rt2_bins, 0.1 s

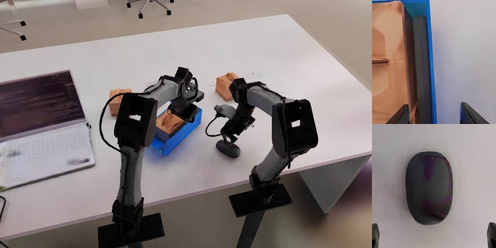R 239 -210 99, 13 10 -99, 58 -81 -1, 93. L 365 -59 110, 22 -31 -92, -81 -58 1, 41. Camera -430 149 938, 67 -17 -73, -25 -97 -1

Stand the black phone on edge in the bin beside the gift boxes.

0 128 128 128 128 128 128 15 125 134 143 128 128 127 38
